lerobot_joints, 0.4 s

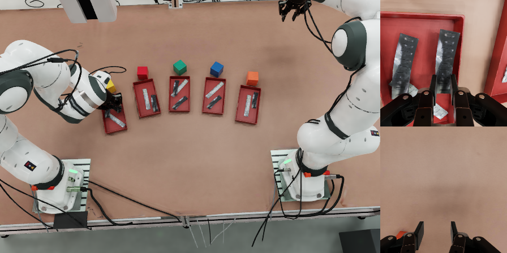R joints -5 14 6 -105 -2 118 2, 621 -515 249, 0 0 -100, -1 -100 0, 44. L joints -35 8 -5 -157 -73 170 18, 323 294 32, 5 -27 -96, 23 -93 28, 21. Camera -308 -25 1214, 40 -2 -92, -5 -100 0
{"right_j1.pos": -4.6, "right_j2.pos": 13.5, "right_j3.pos": 5.8, "right_j4.pos": -104.5, "right_j5.pos": -2.2, "right_j6.pos": 118.4, "right_j7.pos": 2.4, "right_grip.pos": 51, "left_j1.pos": -35.2, "left_j2.pos": 7.9, "left_j3.pos": -5.0, "left_j4.pos": -156.8, "left_j5.pos": -73.5, "left_j6.pos": 170.2, "left_j7.pos": 17.7, "left_grip.pos": 24}

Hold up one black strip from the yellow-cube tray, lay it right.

{"right_j1.pos": -4.6, "right_j2.pos": 13.5, "right_j3.pos": 5.8, "right_j4.pos": -104.5, "right_j5.pos": -2.2, "right_j6.pos": 118.4, "right_j7.pos": 2.4, "right_grip.pos": 51, "left_j1.pos": -35.0, "left_j2.pos": 9.5, "left_j3.pos": -5.9, "left_j4.pos": -155.9, "left_j5.pos": -77.9, "left_j6.pos": 171.7, "left_j7.pos": 21.6, "left_grip.pos": 0}
